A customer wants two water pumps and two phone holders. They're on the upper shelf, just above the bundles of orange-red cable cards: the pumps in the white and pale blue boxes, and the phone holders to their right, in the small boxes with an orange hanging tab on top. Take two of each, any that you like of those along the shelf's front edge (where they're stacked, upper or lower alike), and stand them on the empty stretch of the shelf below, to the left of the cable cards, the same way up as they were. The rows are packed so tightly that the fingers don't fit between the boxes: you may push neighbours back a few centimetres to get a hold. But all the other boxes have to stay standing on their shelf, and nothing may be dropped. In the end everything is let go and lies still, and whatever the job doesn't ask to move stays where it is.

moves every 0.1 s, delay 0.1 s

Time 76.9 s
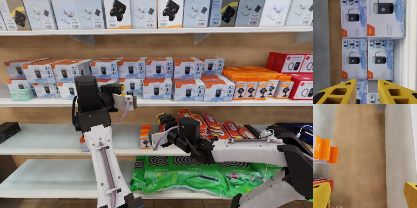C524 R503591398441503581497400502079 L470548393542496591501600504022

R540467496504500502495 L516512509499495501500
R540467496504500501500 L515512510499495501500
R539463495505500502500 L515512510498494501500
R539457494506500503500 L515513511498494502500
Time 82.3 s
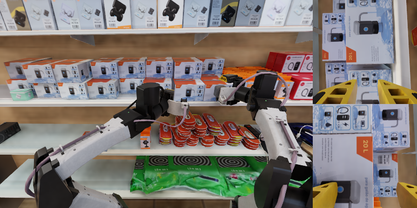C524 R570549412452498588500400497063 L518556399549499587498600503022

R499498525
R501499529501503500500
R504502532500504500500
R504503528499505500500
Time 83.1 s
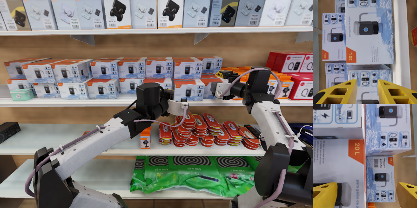C524 R569546419450496586500400495063 L518556399549499587498600503022

R505506513499505501500
R502507502499505500467 L499499513
R500510491499505501467 L498499526
R494519492499504501474 L501500531
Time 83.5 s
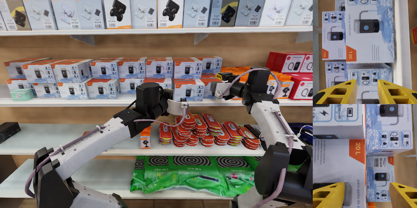C524 R569547420451496587500400496039 L516556401548498588498600503022

R487523493499502500490 L505498525499504500500
R484524498499500500495 L506491516501505499500
R487524502 L504484511503504497500
R489522502 L504482509503504497500
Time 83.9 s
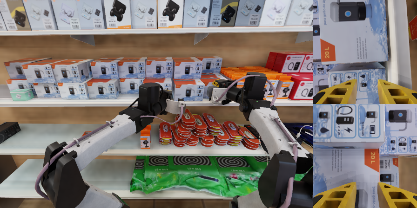C524 R566552418453496588500400495022 L516560410547502588496600500022

R491517500 L503484507502503498500
R493512498 L503485507502503498500
R494510497 L503486507502502498500
R494509497 L503486508502502498500
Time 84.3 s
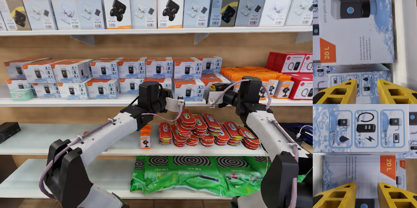C524 R564555419454496589500400496022 L516559413548502588496600500022

R494510498 L503487510502502498500
R493510498 L502487510502502498500
R494509498 L502487507502502498500
R495508497 L503488503502502498500
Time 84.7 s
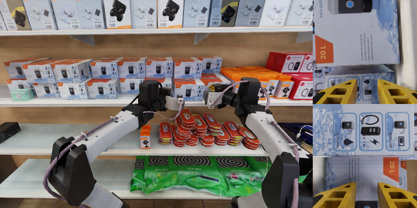C524 R563556420455496589500400496022 L516559416548501588496600500022

R495507497 L503488501502502498500
R495507497 L503488501502501498500
R495507497 L502488501502501498500
R497505497 L502488502502501498500
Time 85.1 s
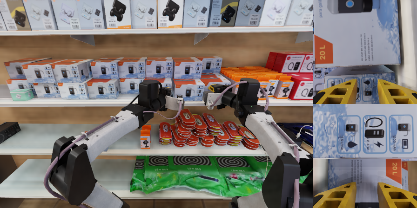C524 R563557419454497589500400496022 L517559416549501587496600501022

R498503498 L502489501
R498501499 L501493500
L500496500
hold
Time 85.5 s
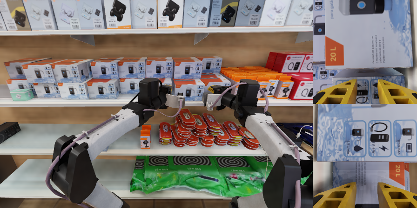C524 R562558419454497589500400496022 L517556416549499587498600502022

hold
hold
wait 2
R492499500 L504500501
R484498500 L508501503
